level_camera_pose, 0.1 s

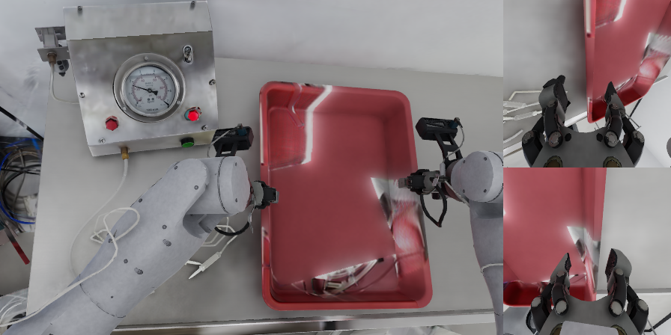R 480 764 206, 2 98 21, 100 -2 -1, 67. L 139 763 165, 44 89 14, 90 -44 0, 67. Camera 862, 16 95 28, 99 -17 0
R620691302502598521600498499067 L535691291544589514590456500067

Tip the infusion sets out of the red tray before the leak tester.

R618681300503597525600497500073 L529681291543588517590456497072
